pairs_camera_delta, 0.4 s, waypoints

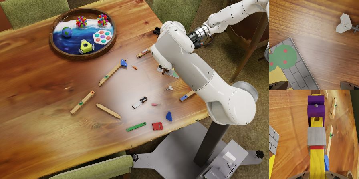R 221 -224 1416, -85 53 4, -36 -52 -77, 12. L 197 -116 1331, 12 45 89, -80 58 -18, 46. Camera 1204, 0 -51 -86

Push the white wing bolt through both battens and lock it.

R: position x=+0 y=+0 z=+0 grip=-12 | L: position x=+8 y=+19 z=+6 rotation rx=+0.6 ry=+9.0 rz=+25.2 grip=+1
